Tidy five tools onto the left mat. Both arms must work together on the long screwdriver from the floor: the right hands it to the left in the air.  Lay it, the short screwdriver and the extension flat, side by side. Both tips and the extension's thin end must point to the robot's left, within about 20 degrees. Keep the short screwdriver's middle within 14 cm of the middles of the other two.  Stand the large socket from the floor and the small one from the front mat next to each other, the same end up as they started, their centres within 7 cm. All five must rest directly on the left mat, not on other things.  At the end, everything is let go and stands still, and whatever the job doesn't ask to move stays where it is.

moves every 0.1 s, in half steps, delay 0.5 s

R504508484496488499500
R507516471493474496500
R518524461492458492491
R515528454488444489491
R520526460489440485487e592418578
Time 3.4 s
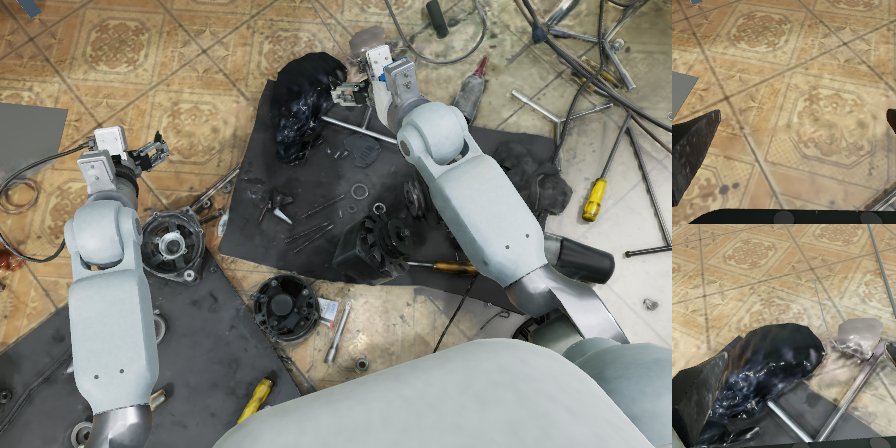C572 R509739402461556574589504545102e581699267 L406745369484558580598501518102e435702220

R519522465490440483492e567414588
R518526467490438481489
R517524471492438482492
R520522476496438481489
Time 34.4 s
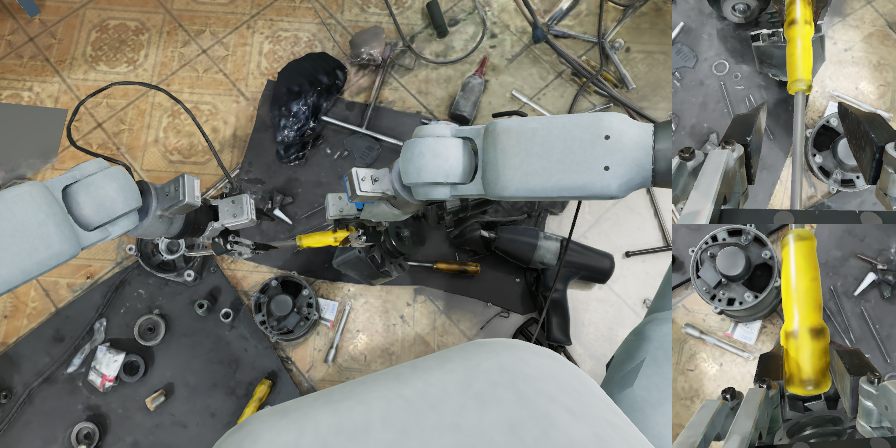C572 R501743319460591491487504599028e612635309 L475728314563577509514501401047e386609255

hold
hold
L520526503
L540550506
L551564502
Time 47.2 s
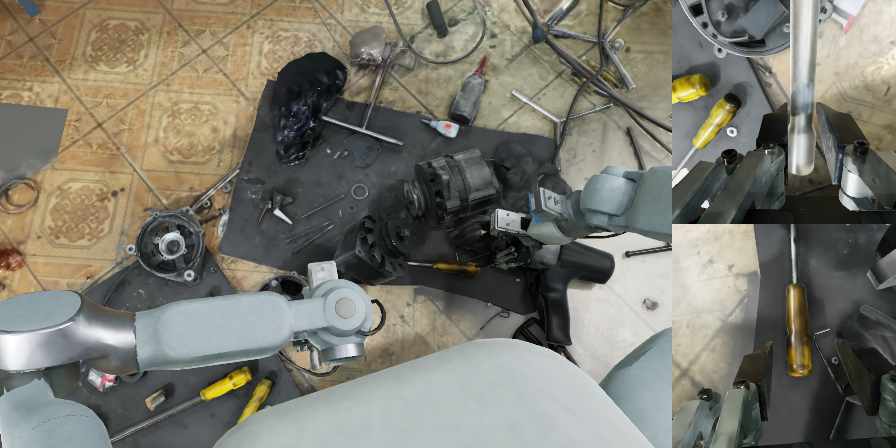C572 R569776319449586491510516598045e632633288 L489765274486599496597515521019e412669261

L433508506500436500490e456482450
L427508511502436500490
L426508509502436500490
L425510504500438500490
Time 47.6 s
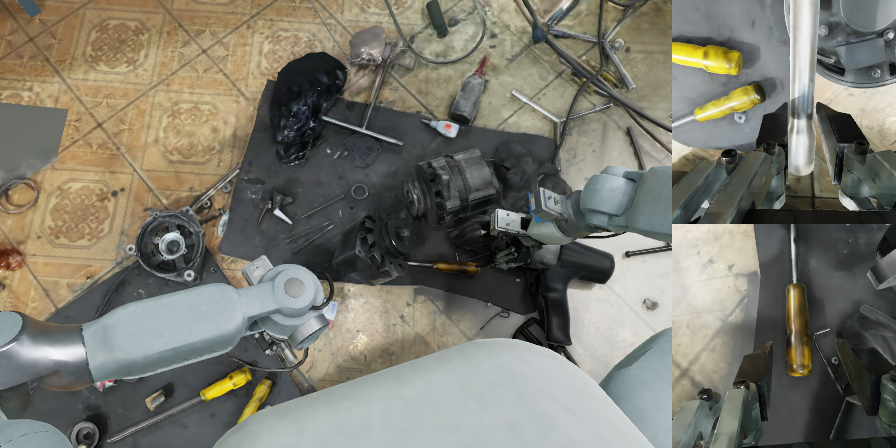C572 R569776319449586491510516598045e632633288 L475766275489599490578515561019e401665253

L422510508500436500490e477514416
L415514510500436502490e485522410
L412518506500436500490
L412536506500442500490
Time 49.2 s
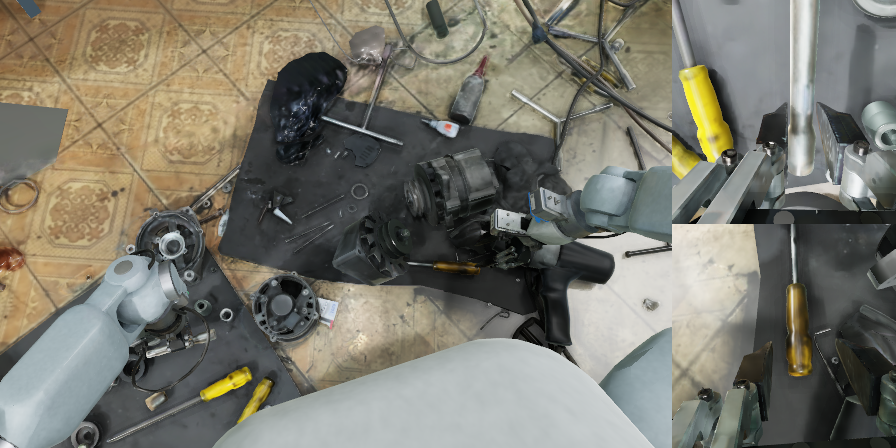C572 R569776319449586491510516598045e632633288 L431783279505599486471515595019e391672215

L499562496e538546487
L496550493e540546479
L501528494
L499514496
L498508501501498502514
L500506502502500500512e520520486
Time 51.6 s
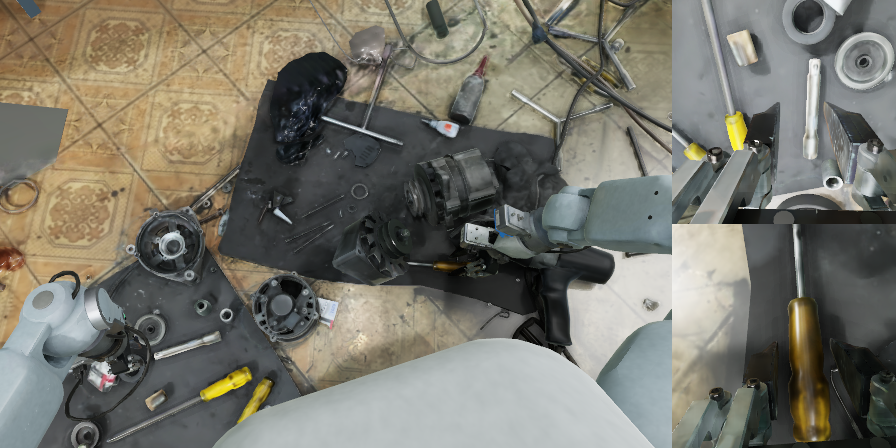C572 R559793318449586491511517598037e622646296 L411763270504600493470508595029e385660192

L434464468e530516443
L465480483e525536465
L494494499
L499496504
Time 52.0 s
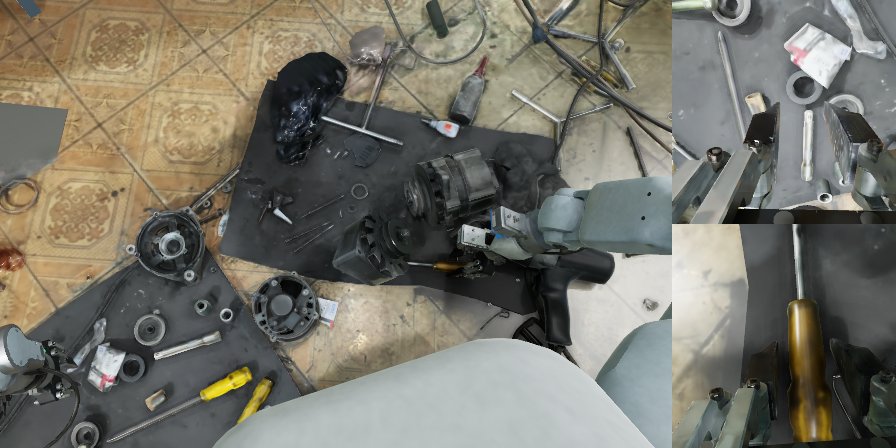C572 R558795318449586491511517598037e621647297 L390750260501600499471501596029e381640178

hold
hold
R500500500500500500463
R500500500500500500463
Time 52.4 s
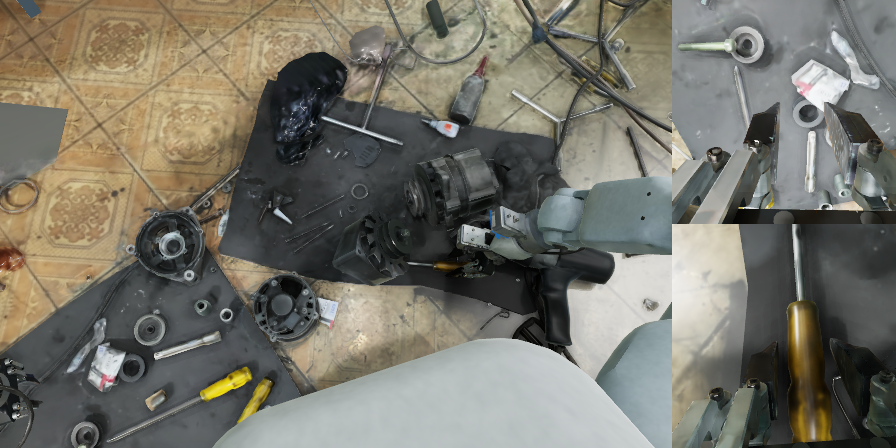C572 R558795318449586491511517598037e621647297 L380744255500600499470501595029e385639169

R500500500500500500474
R500500500500500500476
R500500500500500500476
R500500500500500500476
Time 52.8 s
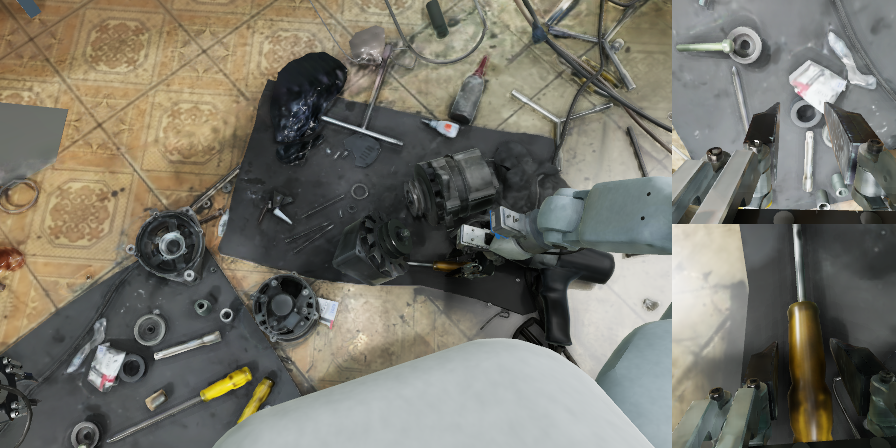C572 R558795318449586491511517598031e621647297 L380744255500600500470500595029e385639169

R494490476
R489480450
R479464408
R470452388
R470422396
R472400419
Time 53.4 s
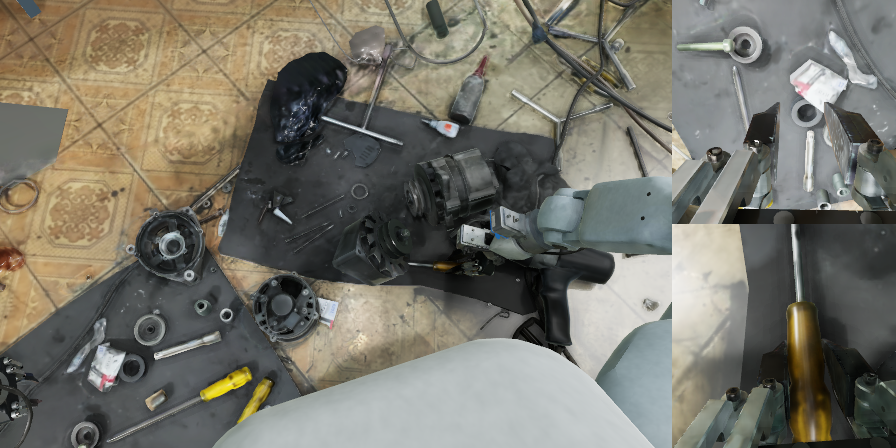C572 R557794317449586492512517598025e621647296 L380744255501600500470500596029e385639169

R462400454
R444408460499498504490
R412438446501492502490
R387464430501490502490e487530513
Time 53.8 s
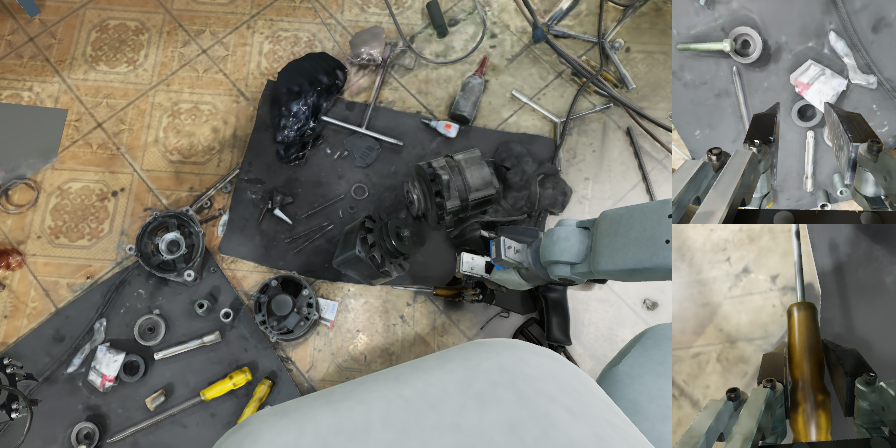C572 R555787300450586492512516598025e628641291 L380744255501600500470500596029e385639169

R369480413499486504490e467558535
R371492413497486503490
R365496428497482503490
R364496442500482502490
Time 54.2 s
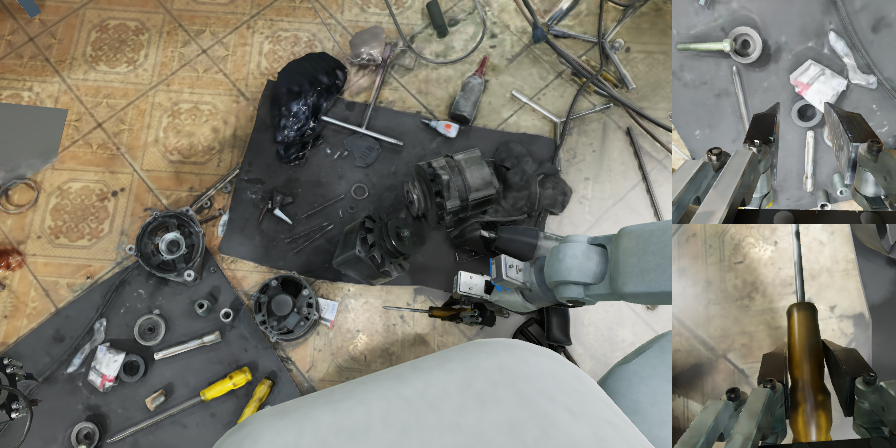C572 R548771289450586491511517598025e635632284 L380744255501600500470500596029e385639169

R357496463500482502490
R357496472500480502490
R355500496501480502490e381568551
R355502504502482500490
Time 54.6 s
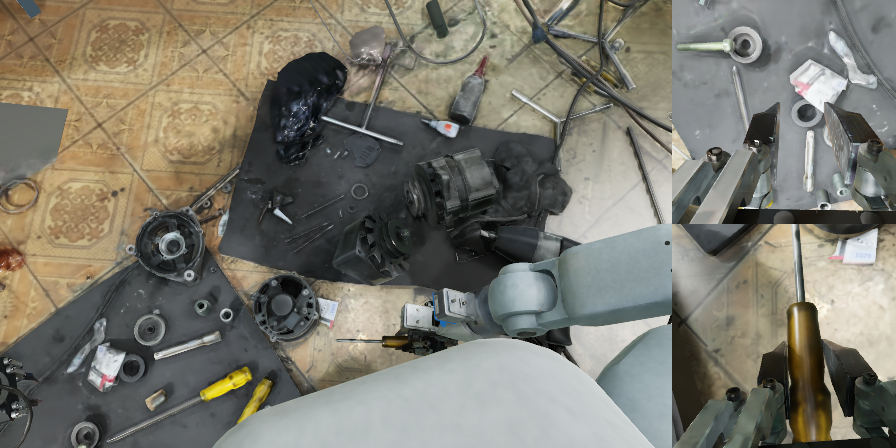C572 R524768275451586487503517599025e627642291 L380744255501600500470500596029e385639169

R354502518502484500490
R353500520501484502490
R357506529502486500490e348504541
R358510527502488500490e344494534
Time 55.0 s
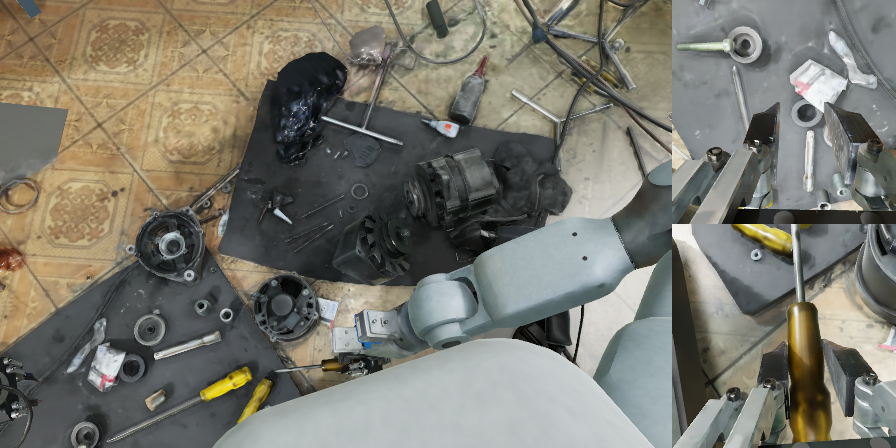C572 R496767266453586479489518598025e607657303 L380744255501600500470500596029e385639169

R376536530504488499490
R395562526504492499490
R445570522
R483566512
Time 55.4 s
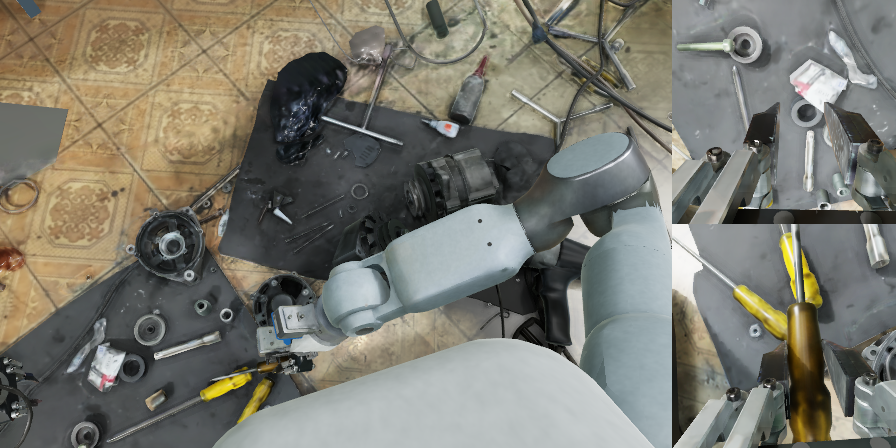C572 R467768267455585473478518596025e581666310 L380744255501600500470500596029e385639169

R503542505
R500514500
hold
hold
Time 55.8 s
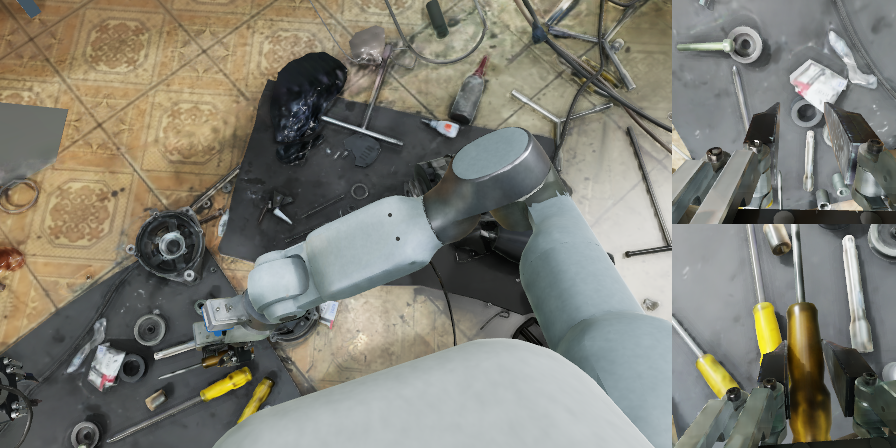C572 R443774270456585471470517594025e555668312 L380744255501600500470500596029e385639169

hold
hold
hold
R500530500
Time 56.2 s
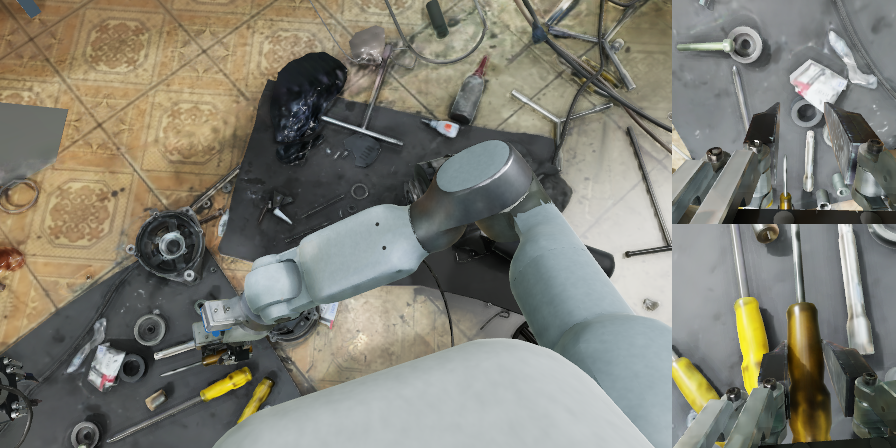C572 R443781271457586472471517594025e551671310 L380744255501600500470500596029e385639169

R500558500
R507566498
R509554498
R504532501
R504518499
R502510499498500500514
R503508497498498500513e507514489
R503506497500500500512e509512490
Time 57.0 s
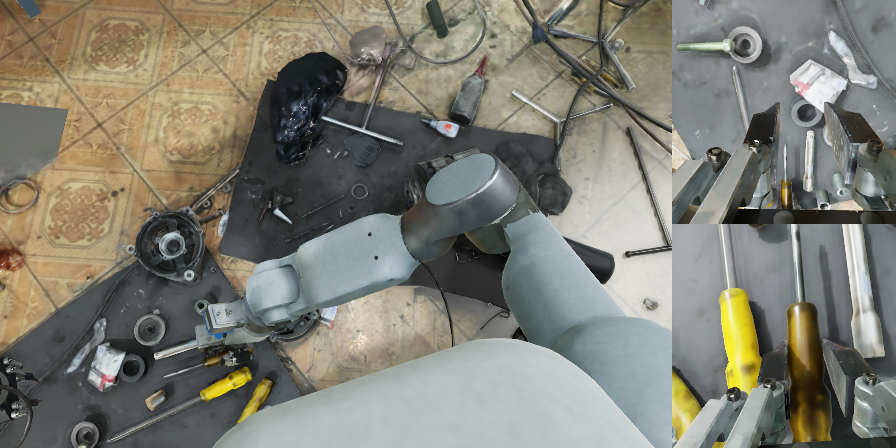C572 R442790271457585472471516594025e548674307 L380744255501600500470500596029e385639169

R503504497
R506504499
R506504499
R504504499
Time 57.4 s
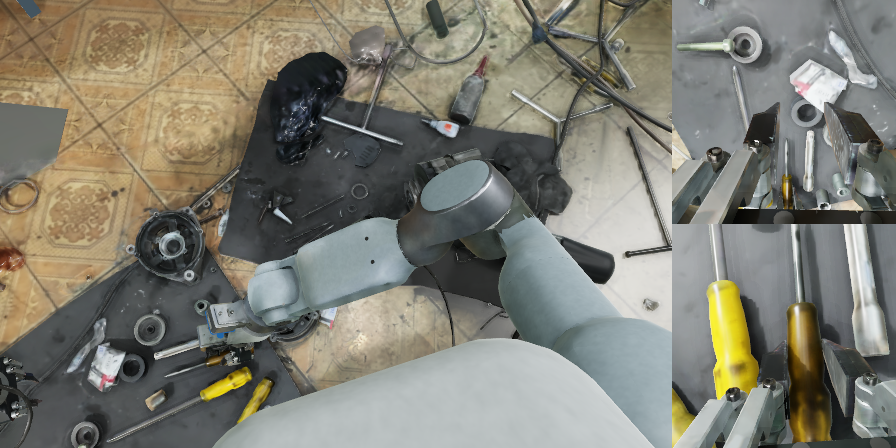C572 R442793272457585471470516594029e547675306 L380744255501600500470500596029e385639169

hold
hold
hold
hold
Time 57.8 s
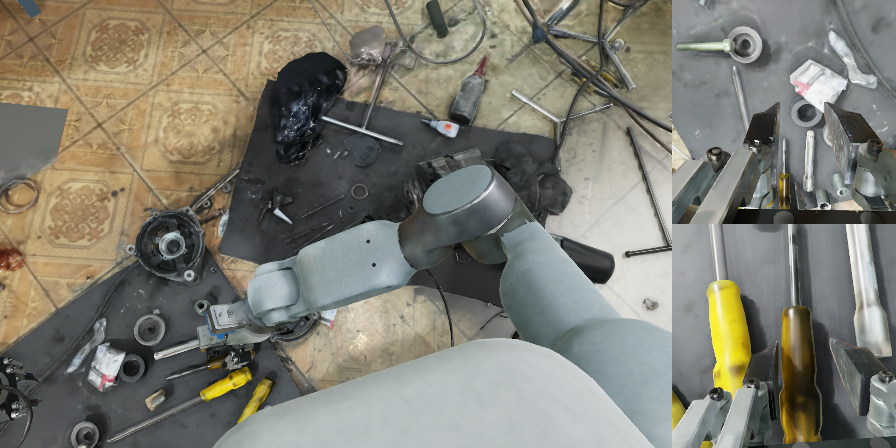C572 R442793271457585471470516594037e548676305 L380744255501600500470500596029e385639169

R502472500
R504446501
R516404502504498501500
R531380501507498504500
R555374493511498507500
R575380489515498508500
R588394484513496507500
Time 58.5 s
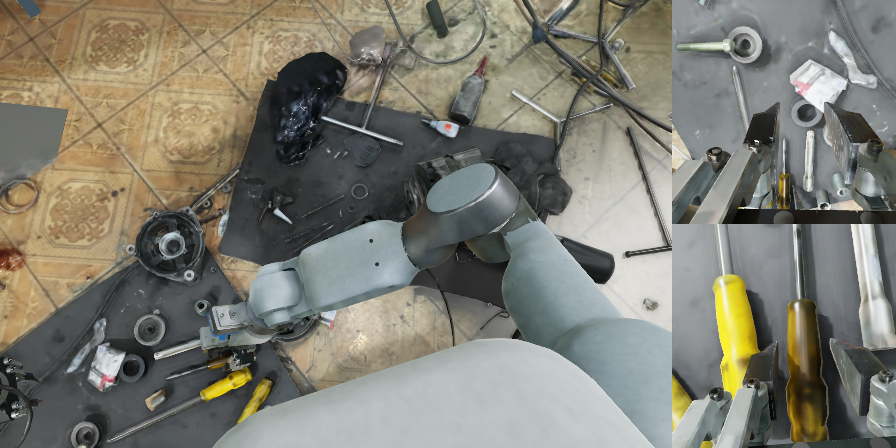C572 R444791271457586471471517594037e551675306 L380744255501600500470500596029e385639169

R586404486511496507500e581424530
R568432490505498503500e549424528
R551452492
R527478498
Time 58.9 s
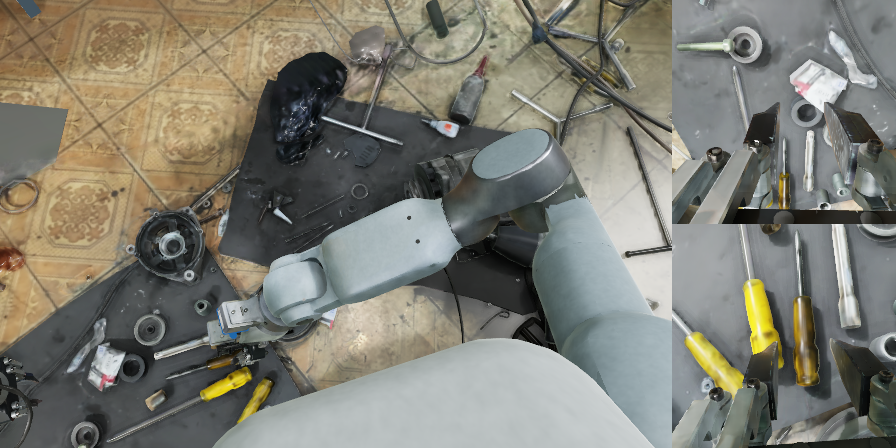C572 R451773273456587477471511595037e562668312 L380744255501600500470500596029e385639169

R508492500e502484507
Re492490506
hold
hold
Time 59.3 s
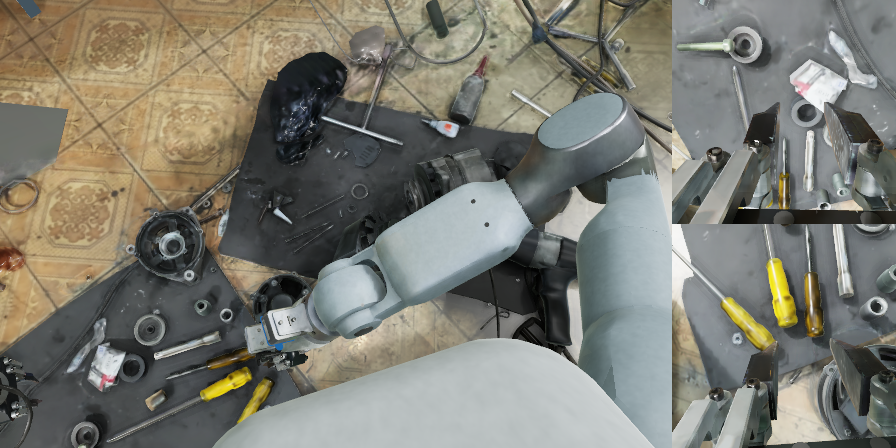C572 R468755271454587482471504595037e579655318 L380744255501600500470500596029e385639169

R498496500
hold
hold
hold
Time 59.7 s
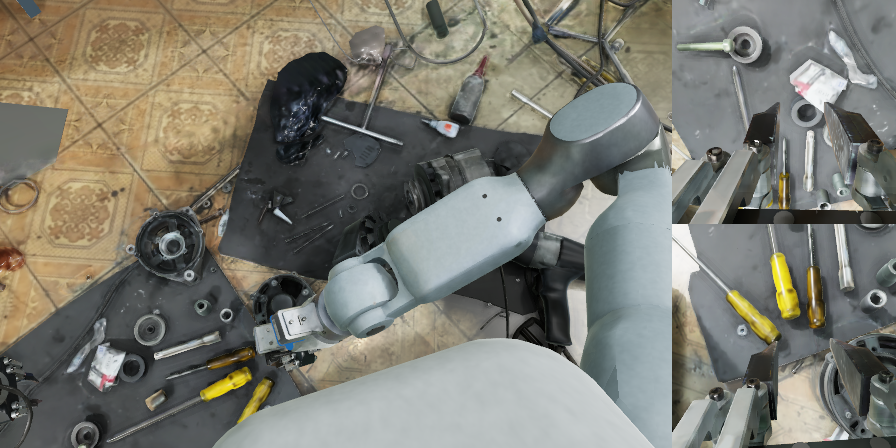C572 R471754270454587482470504595037e581652319 L380744255501600500470500596029e385639169

hold
hold
hold
hold
hold
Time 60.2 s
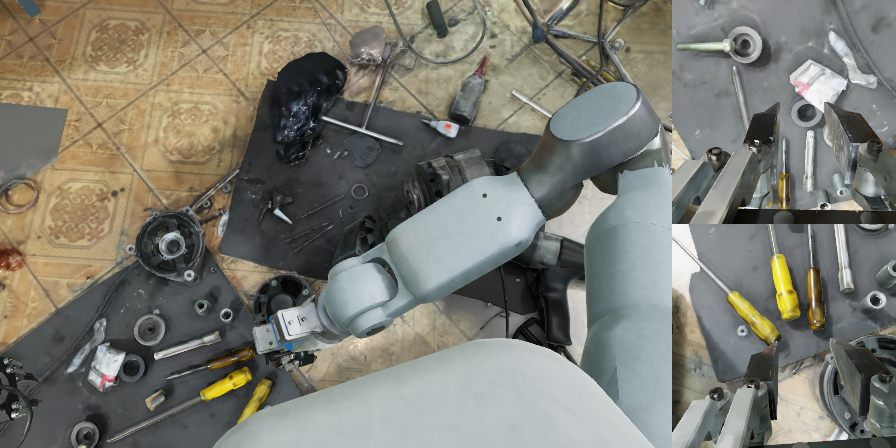C572 R471753270454587482470503595037e581651319 L380744255501600500470500596029e385639169

hold
hold
hold
hold
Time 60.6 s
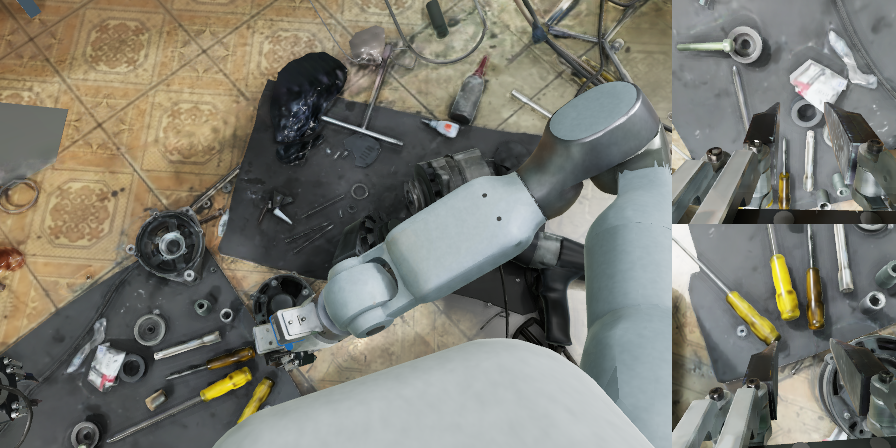C572 R471753270454587482470503595037e581651319 L380744255501600500470500596029e385639169

hold
hold
hold
hold
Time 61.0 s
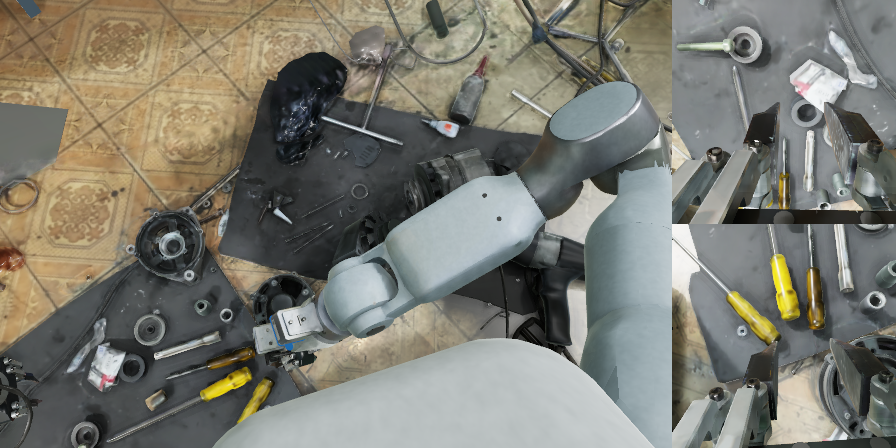C572 R471753270454587482470503595037e581651319 L380744255501600500470500596029e385639169

done
